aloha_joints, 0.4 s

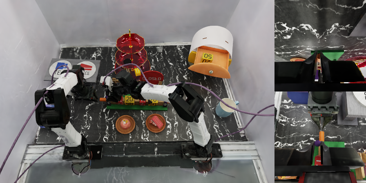R joints 54 119 82 6 -30 -18, 272 183 98, 5 89 -46, 100 -5 1, 17. L joints 3 97 63 -55 6 -86, 289 265 49, 2 -9 -100, 100 -3 2, 5. Camera -189 3 940, 51 1 -86, -1 -100 -2
[0.053, 1.687, 1.092, -0.963, 0.099, -1.496, 0.05, 0.944, 2.070, 1.424, 0.099, -0.519, -0.305, 0.18]

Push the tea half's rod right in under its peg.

[0.048, 1.689, 1.090, -0.963, 0.092, -1.504, 0.04, 0.941, 2.061, 1.416, 0.105, -0.516, -0.303, 0.00]
